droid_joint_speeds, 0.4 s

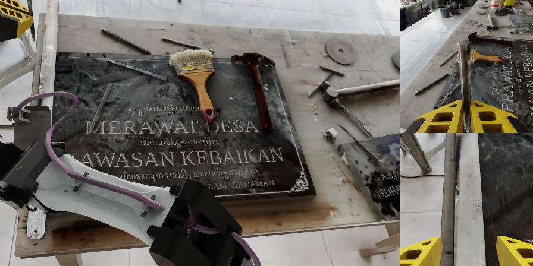R joints 65 143 121 -40 35 49, 328 174 47, 67 10 -73, 13 -99 -1, 46. L joints 5 110 89 -20 66 38, 477 199 242, 38 -88 -27, -92 -40 0, 6. Camera 2 7 719, 51 -19 -84, -1 -98 22

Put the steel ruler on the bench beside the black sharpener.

[0.00, 0.03, -0.03, 0.06, 0.00, 0.00, 0.51, 0.00, 0.00, 0.00, 0.00, 0.00, 0.00, 1.00]
